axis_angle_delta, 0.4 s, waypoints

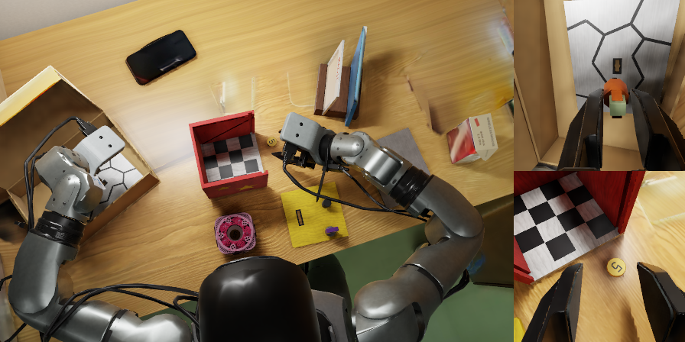R 312 -68 51, 35 69 -64, 89 -46 -1, 37. L 293 276 78, 10 4 -99, -79 -60 -10, 17. Camera 97 10 942, 19 -3 -98, -15 -99 0

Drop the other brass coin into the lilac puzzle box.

right position: 1.6 0.7 -4.7; rotation: -0.13 -0.08 -0.99 2.8; gripper: 3.8
left position: 0.0 0.0 0.0; gripper: 0.0
